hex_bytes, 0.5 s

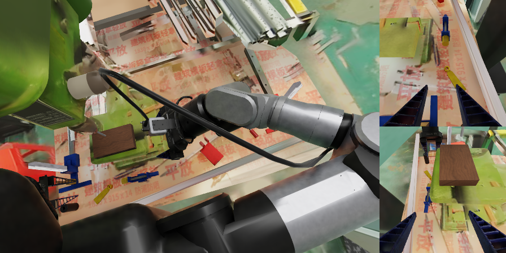R -173 596 138, -79 58 -20, -26 -1 97, 95. L -509 727 -6, 76 62 21, 25 3 -97, 51. Camera 843, -11 95 29, 99 11 0

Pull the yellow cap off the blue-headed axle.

63C6A09137E17E38101C88C082C9977D47F18017E6
